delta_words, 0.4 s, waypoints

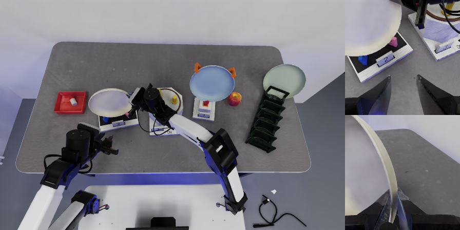R -168 781 447, -76 34 55, 53 -16 83, 6. L -223 734 238, 24 71 66, 94 -1 -34, 30. Camera 942, 3 91 41, 100 -3 0

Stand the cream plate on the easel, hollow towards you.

R down 4 away 3 tipnear 1 close 6 L right 0 tipaway 0 open 1
